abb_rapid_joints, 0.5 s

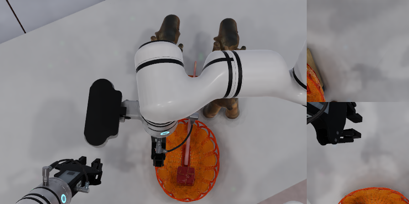R joints 79 106 -118 -71 -115 -102 191, 316 -32 175, 0 -3 -100, 86 -51 2, 62. L joints -45 -65 156 106 130 26 -46, 349 102 131, 34 -47 -82, 60 77 -19, 23. Camera 141 74 1002, 29 -15 -95, -46 -89 0
T_ROB_R: MoveAbsJ [79.1,105.9,-117.9,-71.3,-115.4,-101.5,191.0], vmax, fine, tool0;
T_ROB_R: g_MoveTo 61.7;
T_ROB_L: MoveAbsJ [-45.0,-65.4,156.5,106.1,130.4,26.4,-46.1], vmax, fine, tool0;
T_ROB_L: g_MoveTo 23.5;

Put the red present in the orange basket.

T_ROB_R: MoveAbsJ [79.1,105.9,-117.9,-70.4,-115.8,-100.4,190.1], vmax, fine, tool0;
T_ROB_R: g_MoveTo 62.0;
T_ROB_L: g_MoveTo 23.7;
